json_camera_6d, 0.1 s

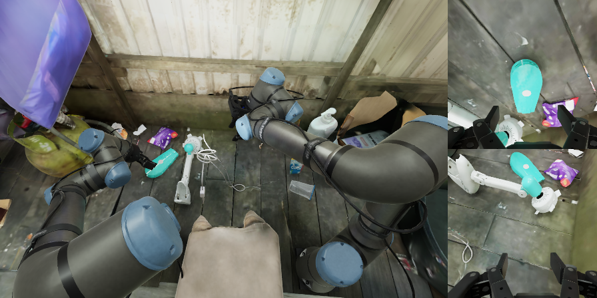R 39 -68 994, -44 56 71, -20 -83 53, 67. L -321 45 988, 25 24 94, -77 -54 34, 88. Camera 983, -1 -52 -86
{"right": {"position": [0.039, -0.068, 0.994], "rotation": [-0.877, -0.087, -0.472, -0.202, -0.826, 0.527], "gripper": 0.067}, "left": {"position": [-0.321, 0.045, 0.988], "rotation": [-0.594, 0.803, -0.052, -0.766, -0.544, 0.341], "gripper": 0.088}}

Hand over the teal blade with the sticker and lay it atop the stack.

{"done": true}
